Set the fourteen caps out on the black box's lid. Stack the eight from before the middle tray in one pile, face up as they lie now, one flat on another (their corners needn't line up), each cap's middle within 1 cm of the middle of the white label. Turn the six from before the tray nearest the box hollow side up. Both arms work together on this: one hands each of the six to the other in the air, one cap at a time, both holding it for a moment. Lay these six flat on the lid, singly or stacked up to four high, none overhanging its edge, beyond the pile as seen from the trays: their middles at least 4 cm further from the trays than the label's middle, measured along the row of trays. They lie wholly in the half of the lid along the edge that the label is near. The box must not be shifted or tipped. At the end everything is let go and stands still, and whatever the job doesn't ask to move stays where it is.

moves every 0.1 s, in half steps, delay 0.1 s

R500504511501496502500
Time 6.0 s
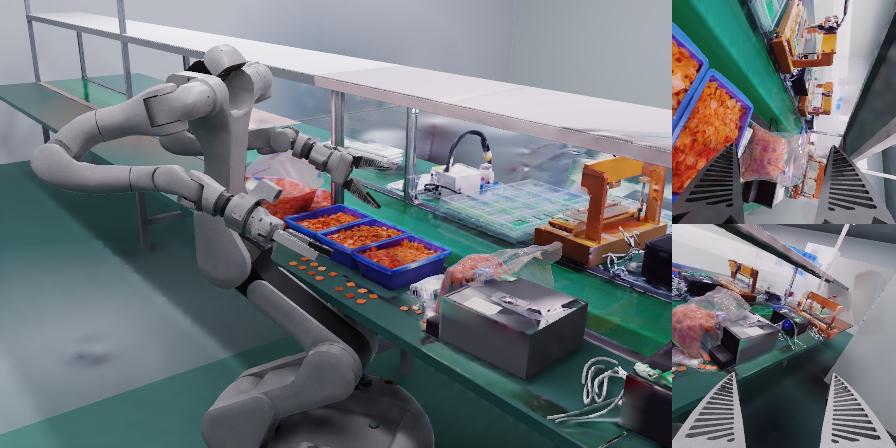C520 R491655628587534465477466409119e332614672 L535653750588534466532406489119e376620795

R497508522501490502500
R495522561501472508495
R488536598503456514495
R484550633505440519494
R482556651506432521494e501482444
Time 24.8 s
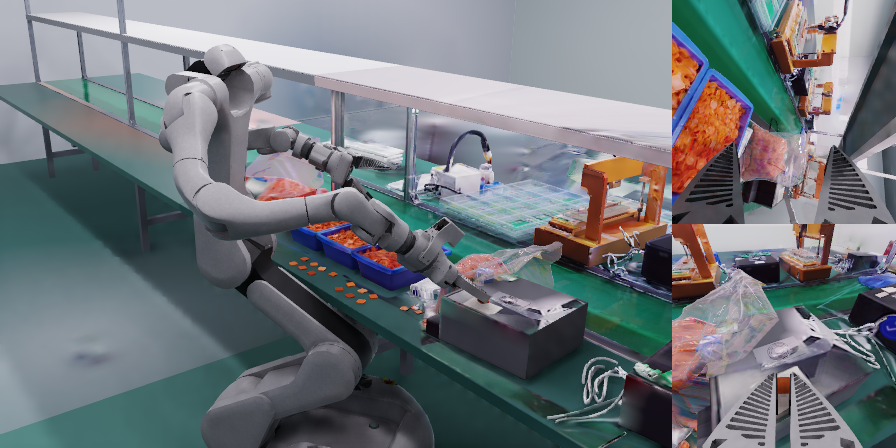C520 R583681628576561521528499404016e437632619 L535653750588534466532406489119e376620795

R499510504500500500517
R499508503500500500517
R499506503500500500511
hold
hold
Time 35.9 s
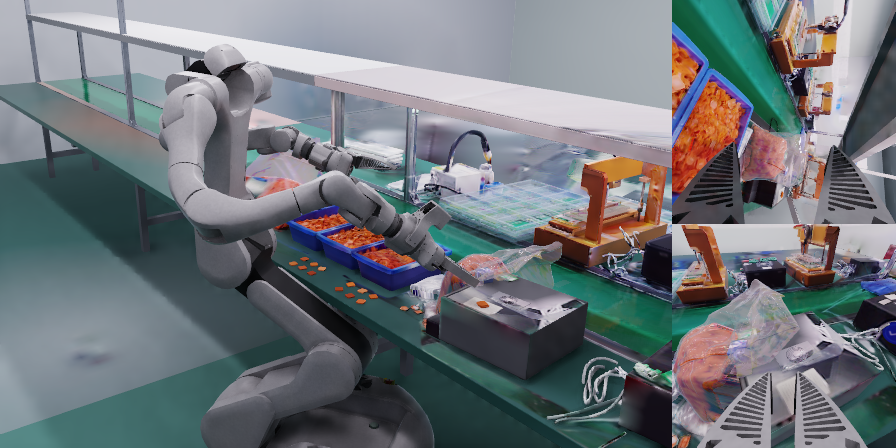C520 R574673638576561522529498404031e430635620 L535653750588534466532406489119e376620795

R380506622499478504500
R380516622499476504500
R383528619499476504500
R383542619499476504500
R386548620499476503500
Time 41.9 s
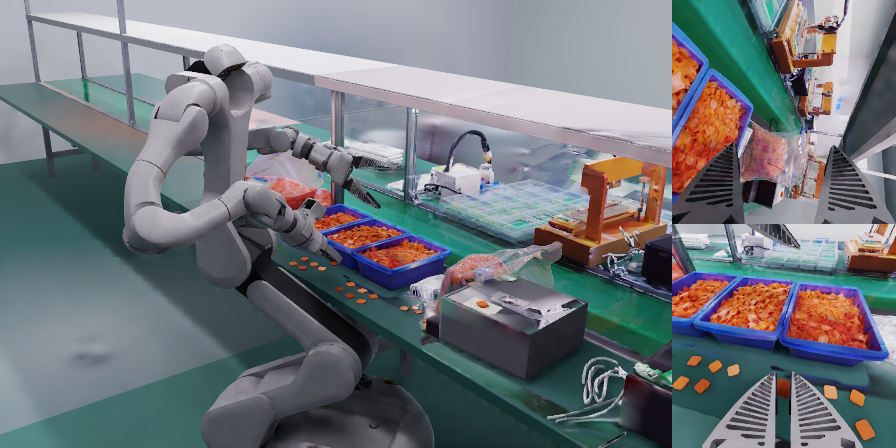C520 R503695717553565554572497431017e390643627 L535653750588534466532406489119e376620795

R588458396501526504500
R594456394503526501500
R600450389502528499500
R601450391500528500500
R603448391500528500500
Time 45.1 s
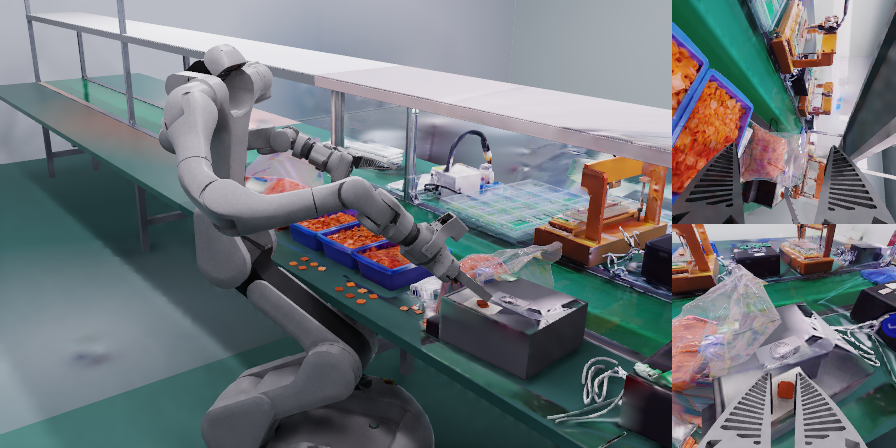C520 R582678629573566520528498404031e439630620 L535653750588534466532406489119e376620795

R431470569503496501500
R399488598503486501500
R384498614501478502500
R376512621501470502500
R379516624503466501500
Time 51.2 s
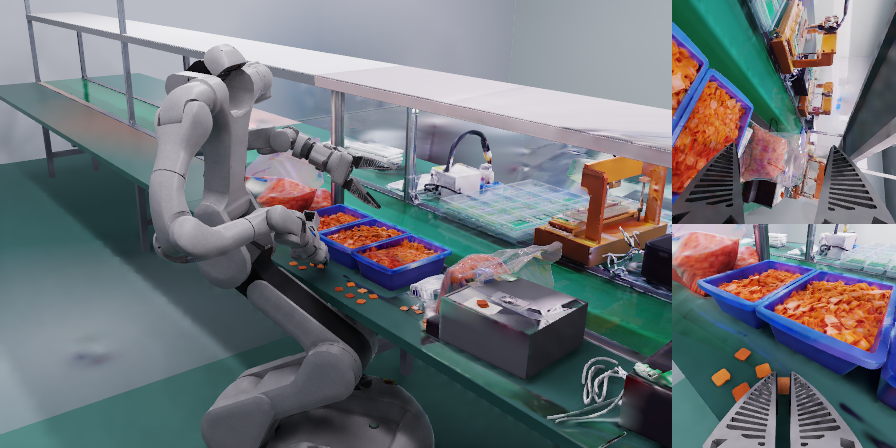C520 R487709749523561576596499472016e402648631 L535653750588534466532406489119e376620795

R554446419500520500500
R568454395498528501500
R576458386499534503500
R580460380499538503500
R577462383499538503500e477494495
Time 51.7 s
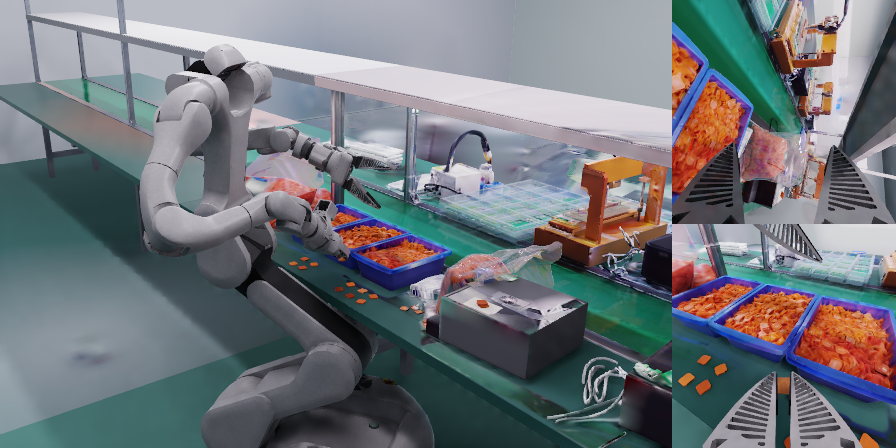C520 R504696726540561569587499451016e401643625 L535653750588534466532406489119e376620795

R577462383499536503500e484502504
R573462391501536502500
R581458388501538502500
R582458385501538502500
R584456385502538499500
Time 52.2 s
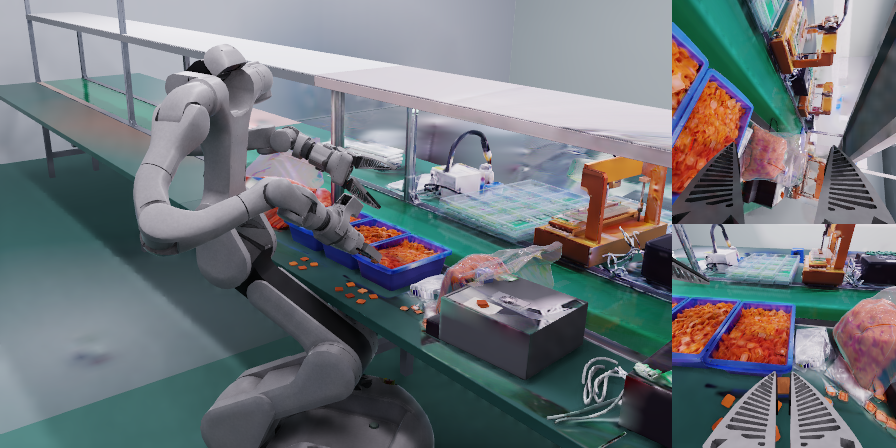C520 R528684692561562549563499423016e402644625 L535653750588534466532406489119e376620795

R588452383502540499500
R590454385500538500500
R595450385500538500500
R600458383502532499500
R605466384502526499500e577476483
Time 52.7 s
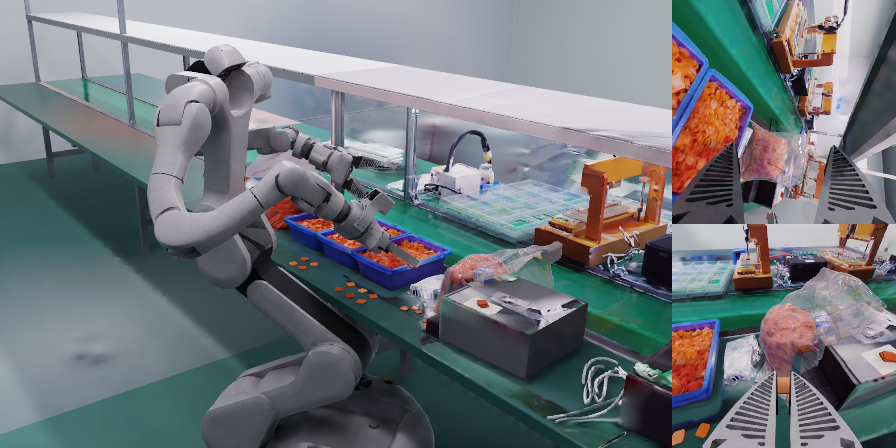C520 R550674662573562527535499406016e416646628 L535653750588534466532406489119e376620795

R612482379501516497500e569454456
R617490375499508496500
R610496375
R605494385
R576500417
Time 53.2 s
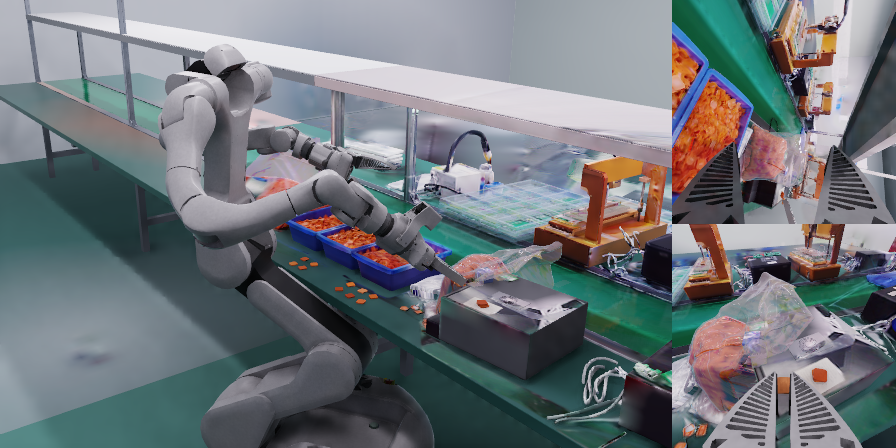C520 R573676638575563522529500404016e431638623 L535653750588534466532406489119e376620795

R552502445
R526512478
R512514493
R504510501
R501508502
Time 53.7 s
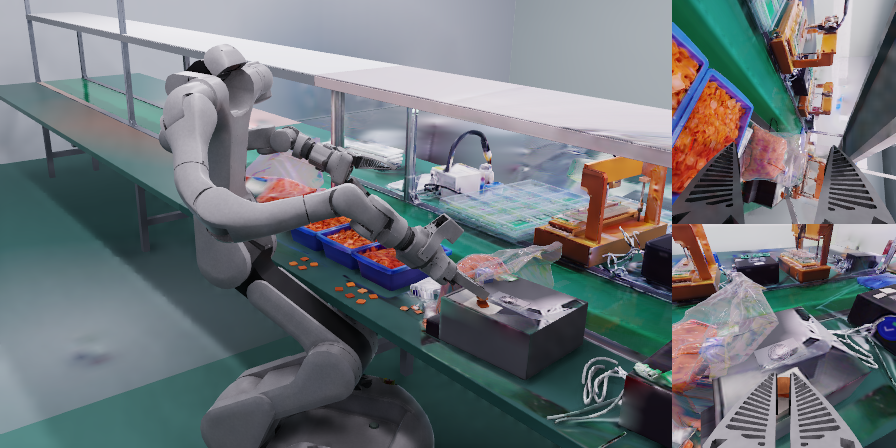C520 R582679628576561521527499404016e437634622 L535653750588534466532406489119e376620795

R501506502500498500517
R499506503500498500517
R502502499500500500510
R502498499
hold
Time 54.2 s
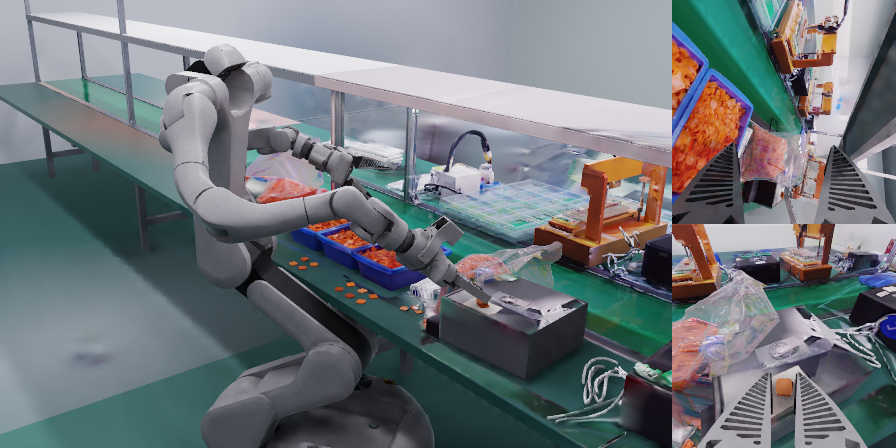C520 R582680628576562522528500404031e437634622 L535653750588534466532406489119e376620795

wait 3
R502496499
R502492499
R496480506
R489468510
R460468542500498500500
R433478569500496500500
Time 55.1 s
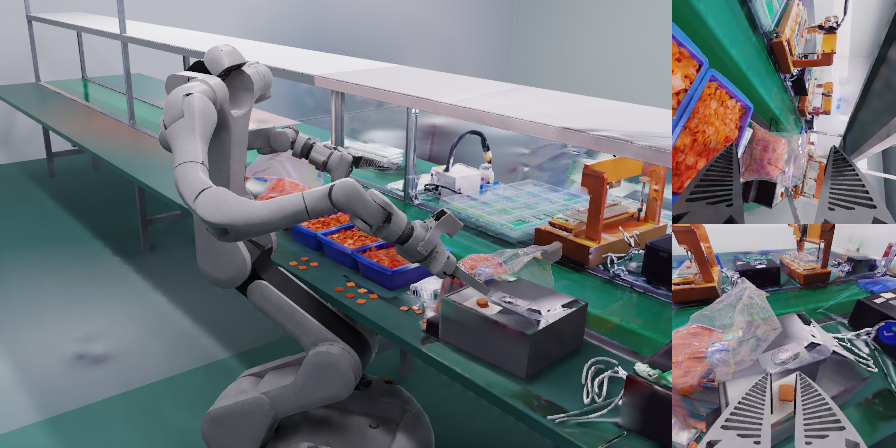C520 R581674630576561521528498404031e436634621 L535653750588534466532406489119e376620795

R403496601501482502500
R385506618501472504500
R378512621501462504500
R378518623501456504500
R385528618501454502500
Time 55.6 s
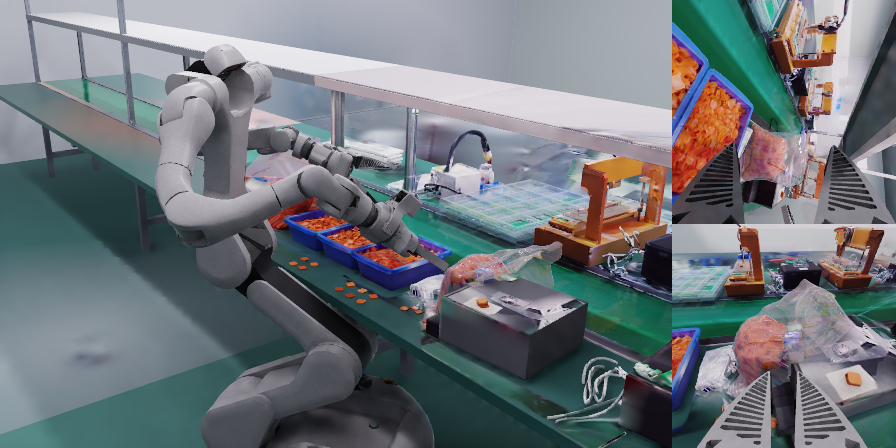C520 R557671656570561537548498412031e420636618 L535653750588534466532406489119e376620795

R387540617501454502500
R388546615499454503500
R391546616501452502500
R393544615500452500500e477508506
R395542615500454500500e486516514
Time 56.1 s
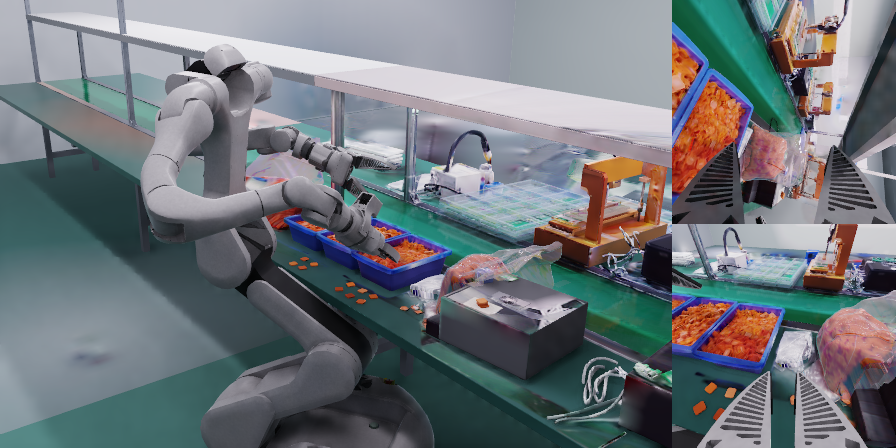C520 R528681688547562563582498442031e409634614 L535653750588534466532406489119e376620795

R392542624503454501500
R395538621503454501500
R400532617502454499500
R402530618502452499500
R402530618502452499500
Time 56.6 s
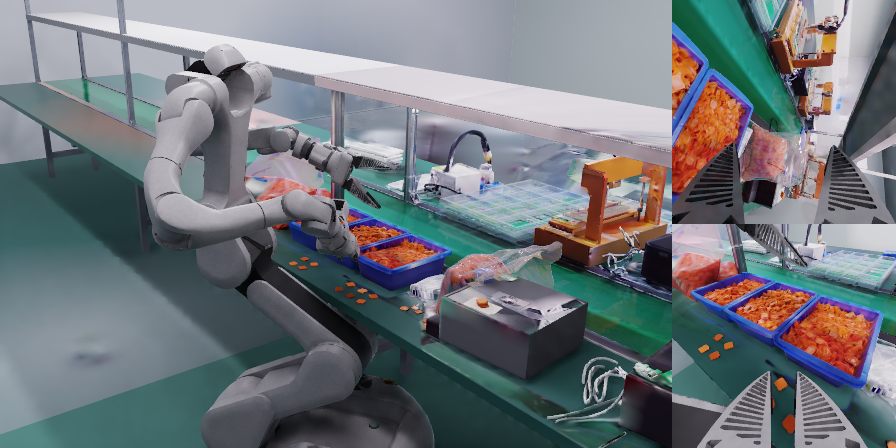C520 R503692715519562576597500475031e409638618 L535653750588534466532406489119e376620795

R406528617503454497500
R406530617504456499500e535538551
R404532617502456499500
R419534606502464499500
R435536591502474499500
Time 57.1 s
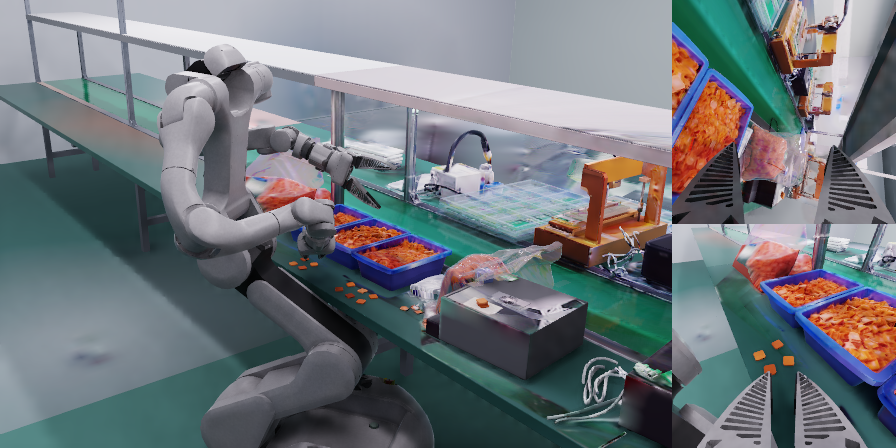C520 R476704745487562577599499517031e417647630 L535653750588534466532406489119e376620795

R462540559502486499500
R482538534502492499500
R495528515e510500505
R495516510e509496497
R503504501
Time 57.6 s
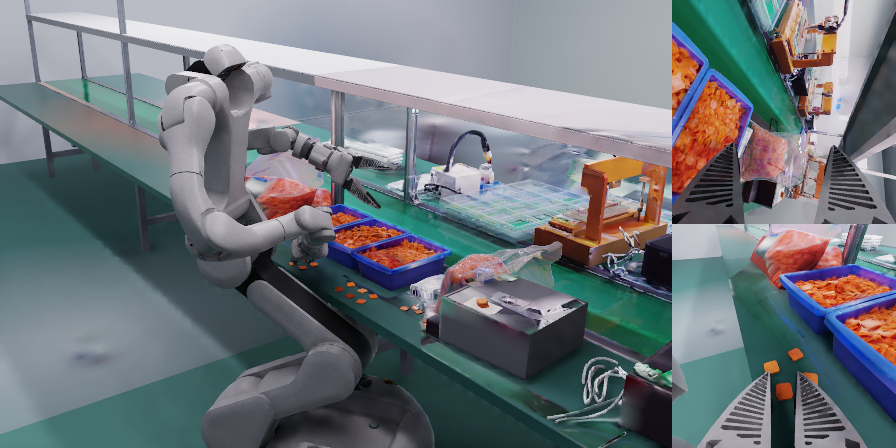C520 R471712754482562576597499524031e420650636 L535653750588534466532406489119e376620795

hold
R494498502
R495498504
R495496504
R496498501
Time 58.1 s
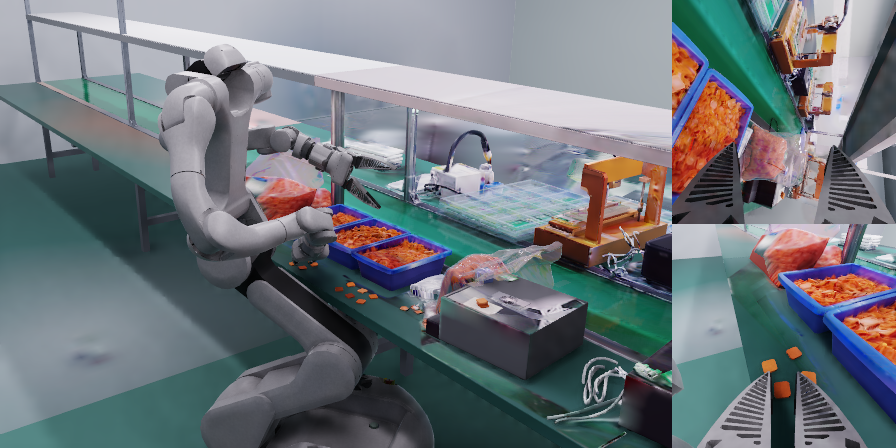C520 R471712754482562576597499524031e421649635 L535653750588534466532406489119e376620795

hold
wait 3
R498504501500502500500
R498508501
R497510499
R497512499
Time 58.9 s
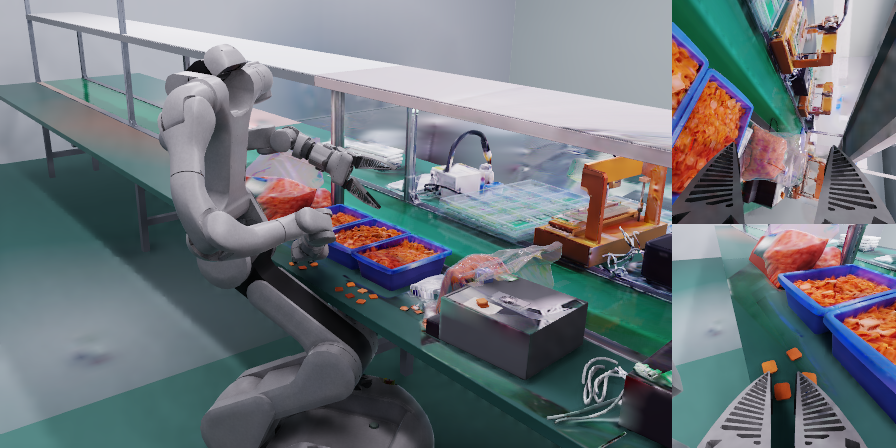C520 R471712754483562577597499523031e420649635 L535653750588534466532406489119e376620795

R497510499
R497508499
R500506500
R500508500
R500506500500502500495e504496494
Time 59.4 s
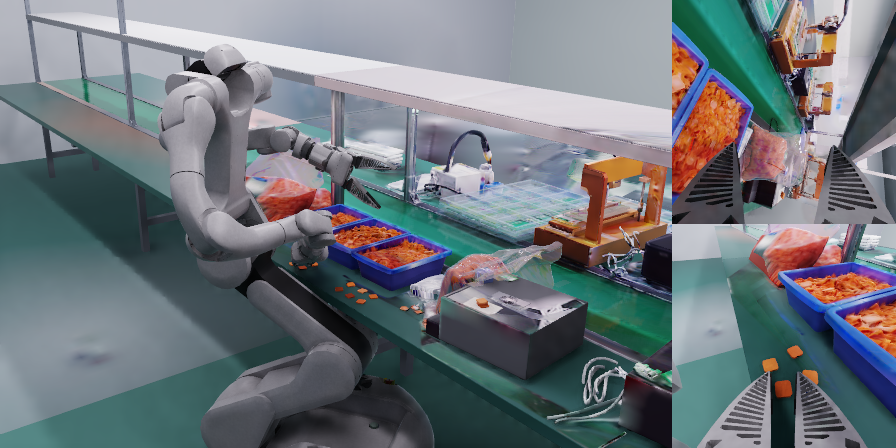C520 R471714754483562577597499523031e420650635 L535653750588534466532406489119e376620795

R500504500500502500495e504496492
R505500496500500500494
R504500499500500500494
R504500499500500500495
R502500499500500500494
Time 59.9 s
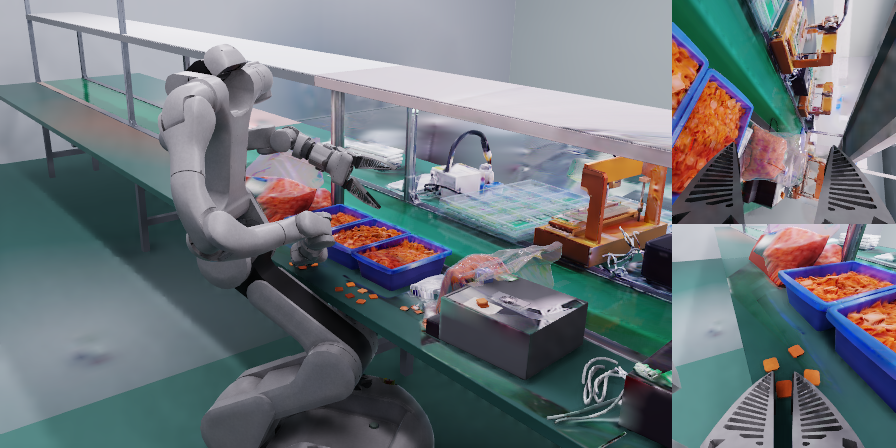C520 R470714754483561577597499523022e421649635 L535653750588534466532406489119e376620795

R502500499500500500494
R502500499500500500494
R500500500500500500494
R498500501500500500495
R498500501500500500495
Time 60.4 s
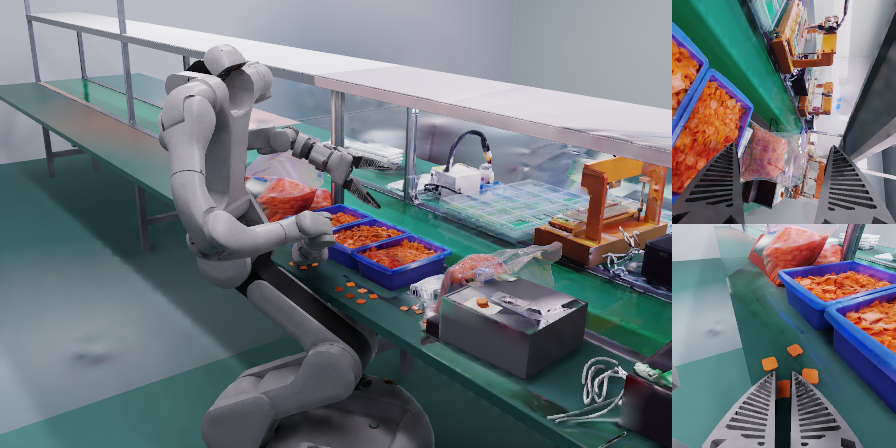C520 R471714754483561577597499523018e421649635 L535653750588534466532406489119e376620795

R498500501500500500507
hold
hold
hold
R500500500500500500515
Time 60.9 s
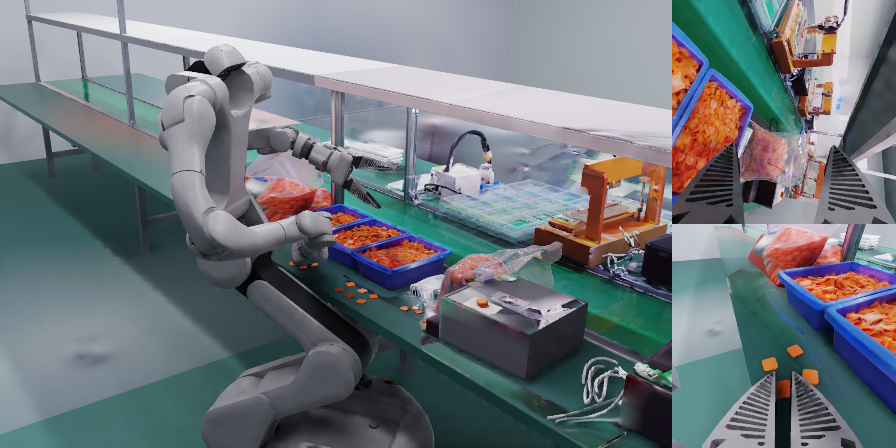C520 R471714754483561577597499523018e421649635 L535653750588534466532406489119e376620795

R500500500500500500515
R500498500500500500510
R500496500
R500498500
R499502498
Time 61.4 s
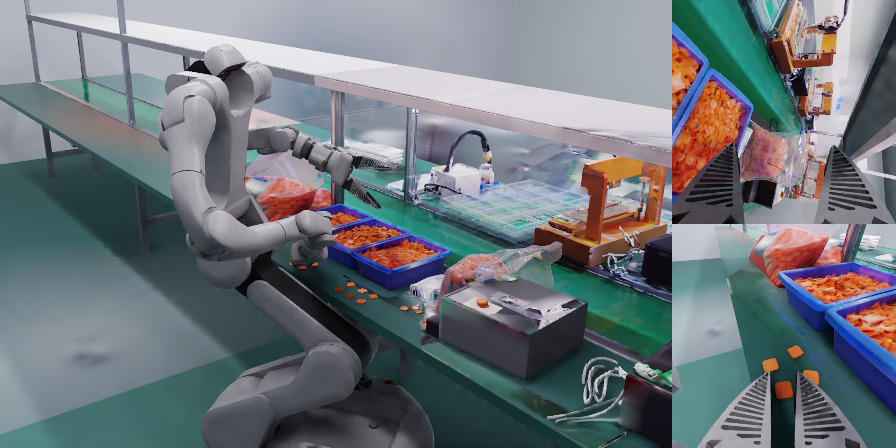C520 R471714754483561577597499523031e421649634 L535653750588534466532406489119e376620795

hold
R500504500
R500502500500500500495
R500500500500500500495
R501500502500500500494
R501500502500500500494
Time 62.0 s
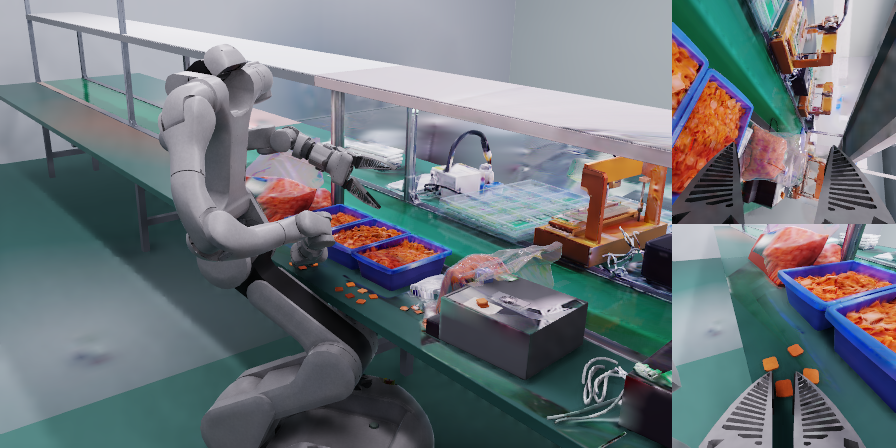C520 R471714753483562577597499522026e421649634 L535653750588534466532406489119e376620795

R500500500500500500495
R500500500500500500494
R500500500500500500494
R500500500500500500494
R500500500500500500494
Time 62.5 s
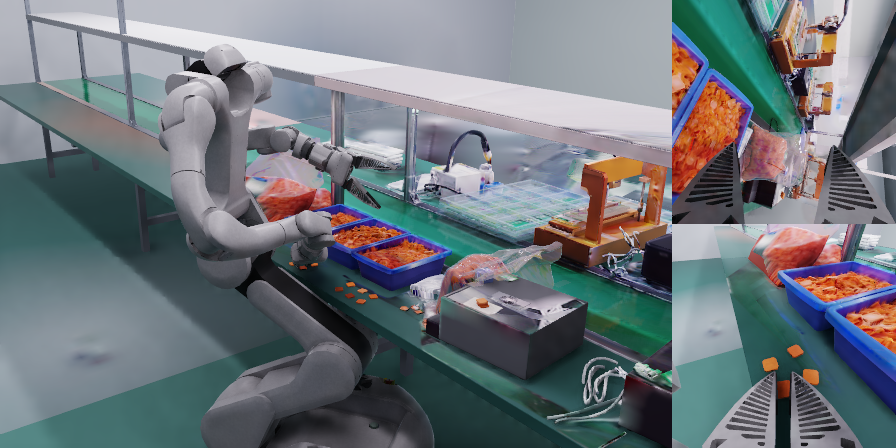C520 R471714754483561577597499523017e421649634 L535653750588534466532406489119e376620795

R500500500500500500495
R500500500500500500495
R500500500500500500507
hold
hold
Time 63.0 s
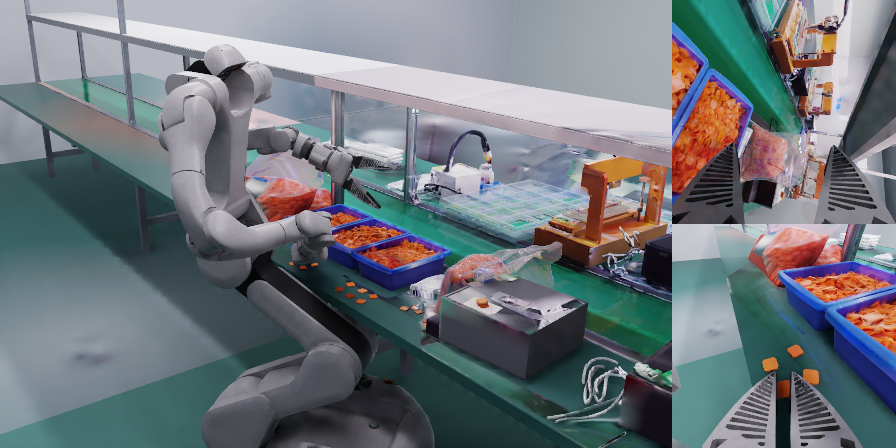C520 R471714754483561577597499523016e421649634 L535653750588534466532406489119e376620795

hold
R499494498500500500508
R499488498
R507470485500502500500
R515452471500506500500
R547446436500520500500
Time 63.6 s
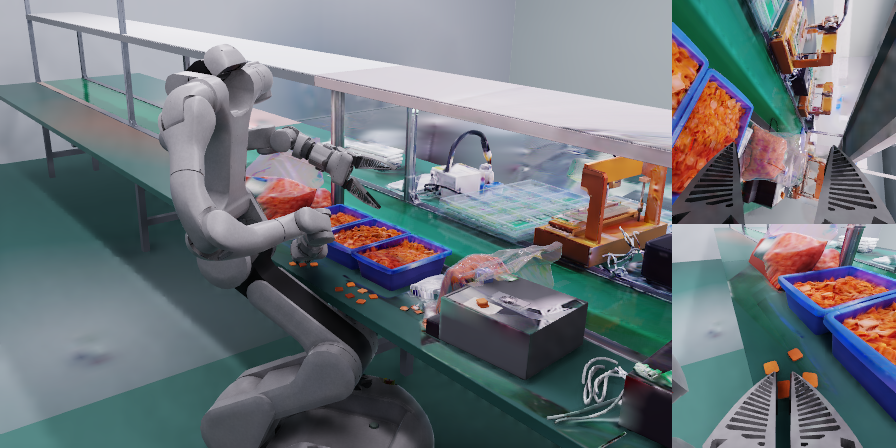C520 R472708752484561578598499521016e419647631 L535653750588534466532406489119e376620795

R573446408500532500500
R588456385498544501500
R593460379498552501500
R593464375500556500500
R589466376501556502500
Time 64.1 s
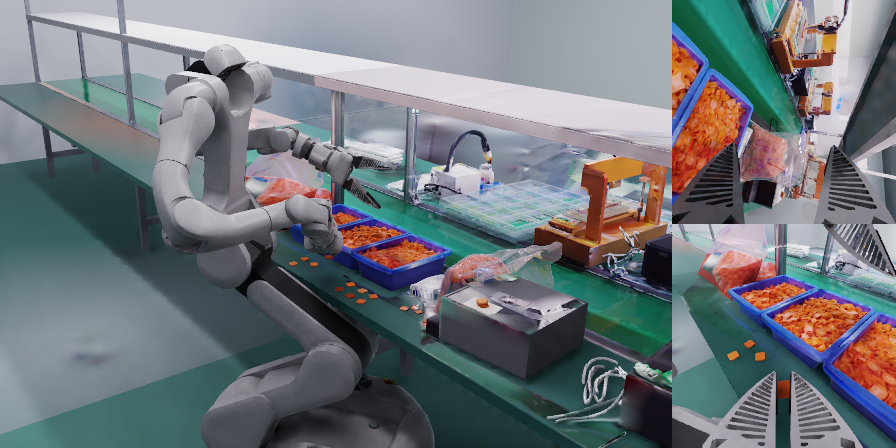C520 R494695729513560579599497486016e411639620 L535653750588534466532406489119e376620795

R589470376501556504500e442472476
R589468376501556502500e453482487
R584470385501556504500
R585470387501556504500
R591466382501556502500
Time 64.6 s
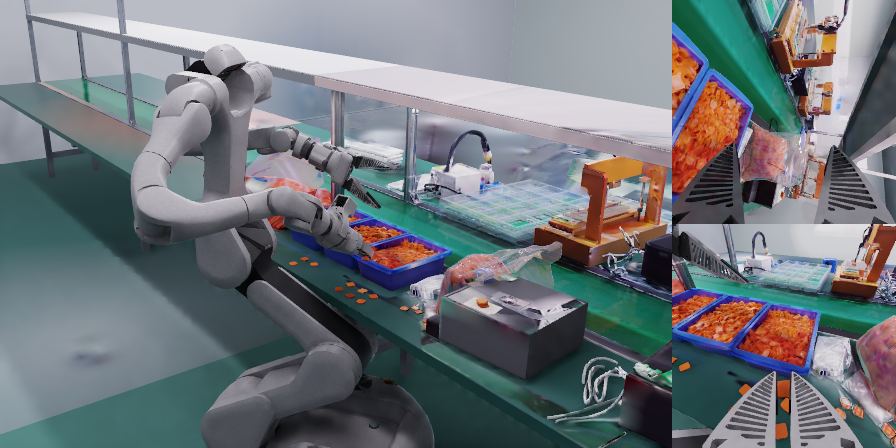C520 R521683697551558564579497439016e400633615 L535653750588534466532406489119e376620795

R592464384501556502500
R595460387503554501500
R598456388504554499500e552556549
R607460385502546499500e572548546
R608470393504536501500
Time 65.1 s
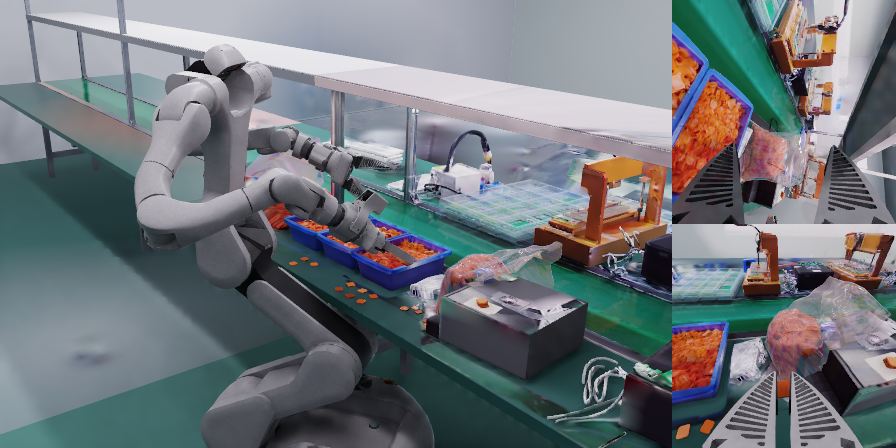C520 R548673664575558530538498407016e408639619 L535653750588534466532406489119e376620795

R619478387501522497500
R619492389501510497500
R620494380
R617492383
R590496412
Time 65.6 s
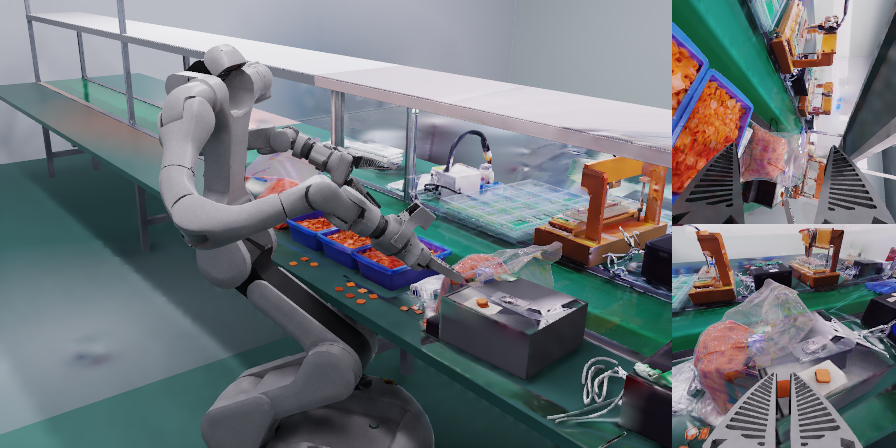C520 R575676636578559523529500404016e426637621 L535653750588534466532406489119e376620795

R566498440
R535510473
R516512490
R504510501
R503508501
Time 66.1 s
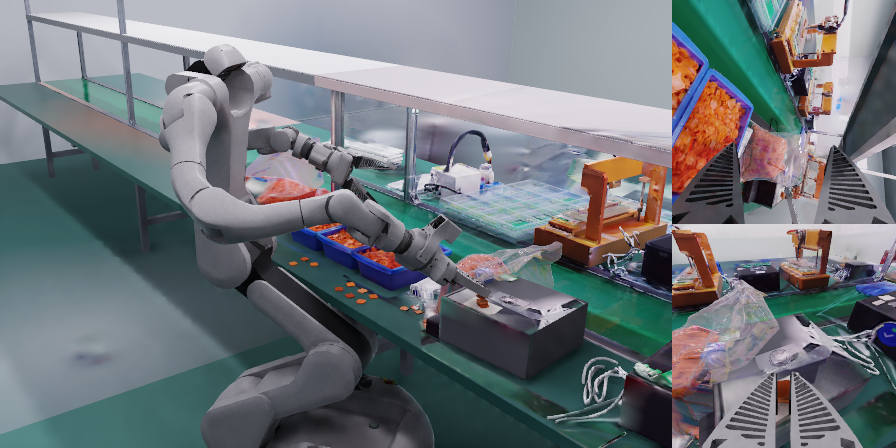C520 R583678629579557522528499404016e434634621 L535653750588534466532406489119e376620795

R500506500500500500516
R500504500500500500516
R500502500500500500511
hold
hold
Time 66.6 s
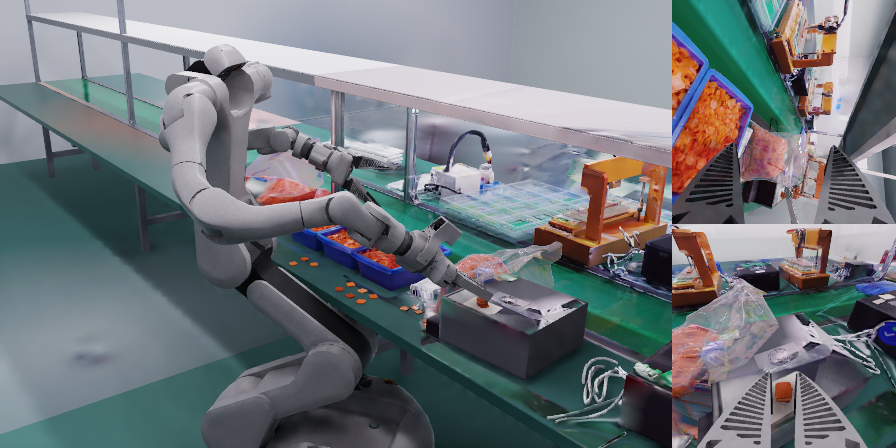C520 R583678628579557522528499404031e434634621 L535653750588534466532406489119e376620795

hold
R501496502
R500494500
R494480506
R489468510
R460470538500498500500
R435478562500496500500
